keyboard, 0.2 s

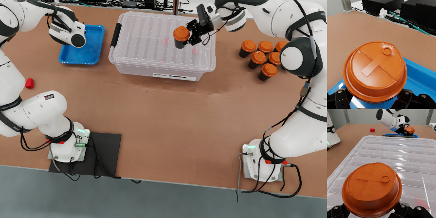R 117 811 750, -82 57 -8, -9 0 100, 73. L -605 987 946, -43 58 69, 85 0 53, 73. Camera 1038, 1 93 37, 100 -1 0

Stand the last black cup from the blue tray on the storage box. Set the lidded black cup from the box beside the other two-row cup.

R> r1 w2 x22 L> a1 w1 x21
